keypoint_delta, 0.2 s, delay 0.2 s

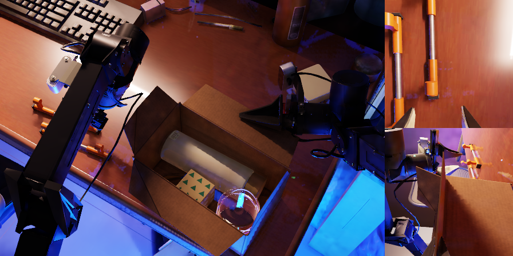R 88 742 471, -99 8 11, 10 99 14, 3. L -208 795 524, -39 90 20, 40 -3 92, 41. Camera 874, -1 86 52, 100 2 0

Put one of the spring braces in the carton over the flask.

R500500500500504500500496499 L499505498493500492497497499
